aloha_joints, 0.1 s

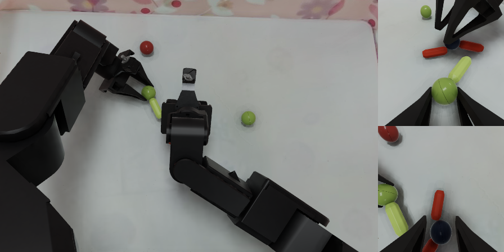R joints -21 -8 52 -84 11 -59 83, 419 36 52, 53 -8 -84, -12 -99 2, 39. L joints 64 -15 -95 30 -30 -60 80, 473 126 28, -41 -73 -55, -87 49 0, 33. Camera 201 100 790, 23 -9 -97, -8 -99 7
[1.110, -0.263, -1.651, 0.525, -0.526, -1.040, 1.397, 0.33, -0.364, -0.131, 0.906, -1.459, 0.187, -1.026, 1.453, 0.39]

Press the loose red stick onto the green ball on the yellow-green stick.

[1.110, -0.263, -1.651, 0.525, -0.526, -1.040, 1.397, 0.23, -0.372, -0.141, 0.898, -1.456, 0.190, -1.031, 1.455, 0.40]
